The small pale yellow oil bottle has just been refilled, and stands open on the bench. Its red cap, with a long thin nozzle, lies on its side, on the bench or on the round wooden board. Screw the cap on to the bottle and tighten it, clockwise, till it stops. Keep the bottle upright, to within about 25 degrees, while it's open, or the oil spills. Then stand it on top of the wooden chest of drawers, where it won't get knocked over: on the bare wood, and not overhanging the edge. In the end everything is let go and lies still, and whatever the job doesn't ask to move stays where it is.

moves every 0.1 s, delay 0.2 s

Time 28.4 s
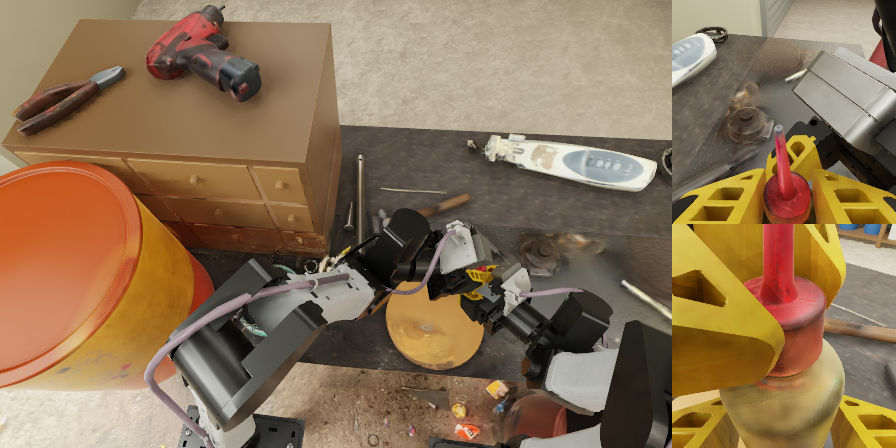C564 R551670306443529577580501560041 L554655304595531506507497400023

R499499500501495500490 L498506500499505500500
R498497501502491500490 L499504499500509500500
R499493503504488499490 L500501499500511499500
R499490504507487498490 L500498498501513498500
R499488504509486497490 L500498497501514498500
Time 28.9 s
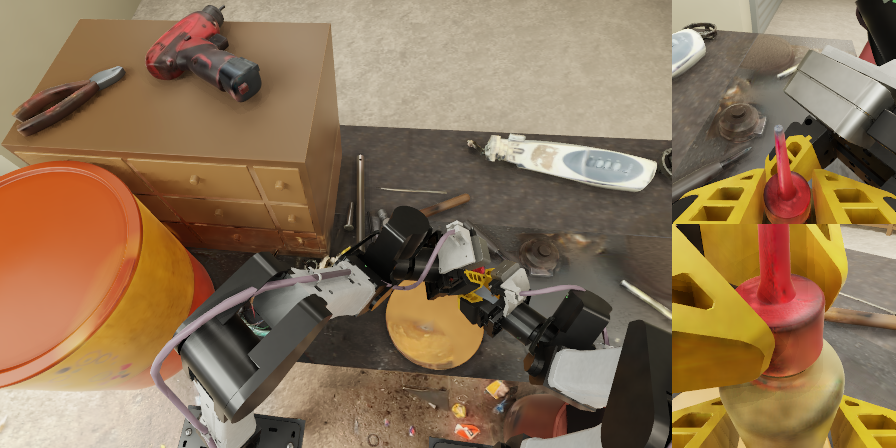C564 R551672304439532573578507562041 L553658304595532500501495400023

R498488504509486497490 L499498497502515499500
R498488504510485497490 L499499497502515498500
R499488505511485497490 L499499497503515498500
R499489505512485497490 L499500497502515498500
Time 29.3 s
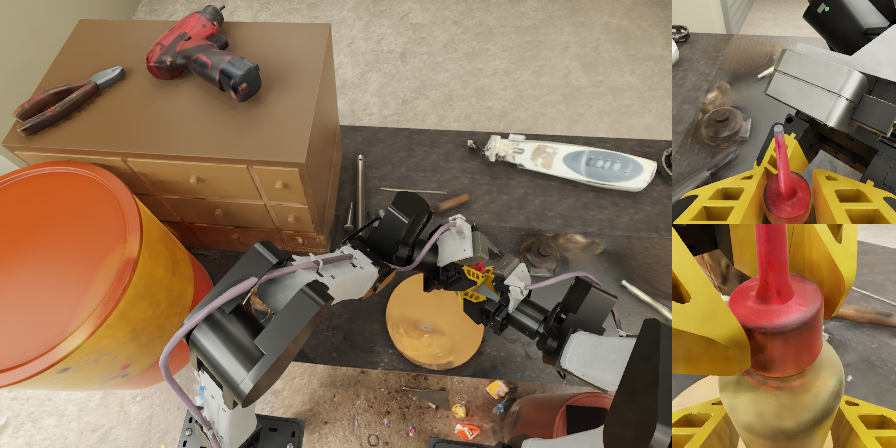C564 R551672304432533565571509570041 L554657304594531486488494401023

R499491505512485498490 L498502497502515498500
R499492505511486499490 L498504497503514498500
R499493505511486500490 L498504498504514498500
R500493505512487500490 L499504499504514498500
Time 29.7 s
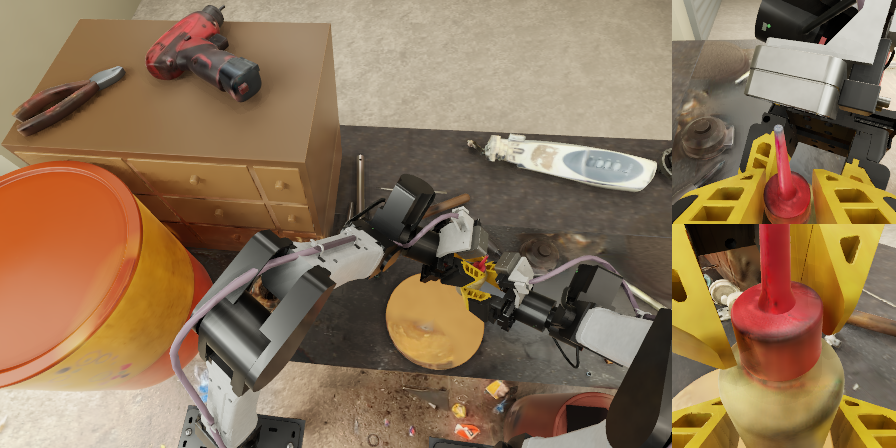C564 R551670304424534556562508578041 L553656304591530472472492404023

R500493506513487500490 L499505500505514497500
R501494506512488499490 L499505500506514496500
R501495507512489500490 L499506501507512496500
R501496507511491500490 L499507502508510495500
